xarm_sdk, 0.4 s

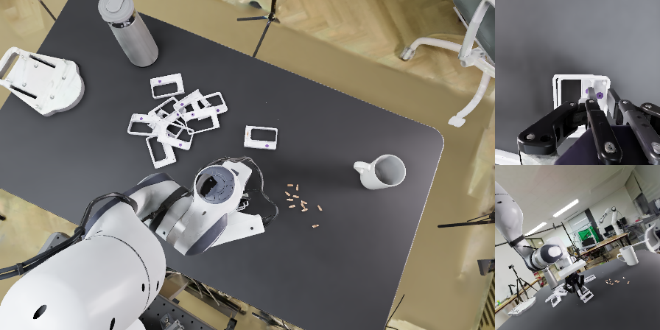R 437 -75 52, -2 0 -100, -68 73 2, 20. Camera 400 -163 964, 18 9 -98, 47 -88 0
arm.set_servo_cartesian([437.2, -74.6, 52.1, 179.0, -0.8, -137.3])
arm.set_gripper_position(199)

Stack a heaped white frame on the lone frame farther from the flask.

arm.set_servo_cartesian([449.0, -76.3, 47.2, 180.3, -0.2, -136.2])
arm.set_gripper_position(0)
